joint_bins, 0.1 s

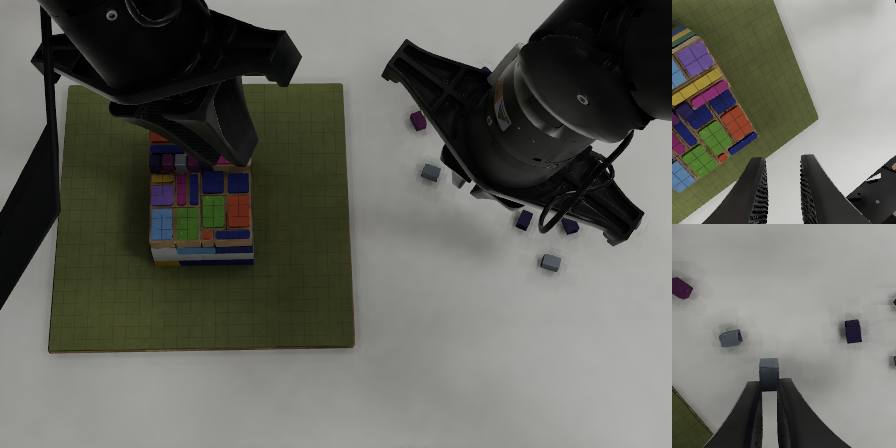R joints 36 102 -53 -12 32 83, 287 -115 64, 21 9 -97, -58 -79 -20, 6. L joints -27 111 -77 -32 63 11, 285 41 119, -22 -44 -87, -32 -81 49, 14. Camera -22 14 680, 41 -6 -91, -4 -100 4

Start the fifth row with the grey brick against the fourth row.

128 126 133 119 115 113 3 127 132 130 117 124 141 35
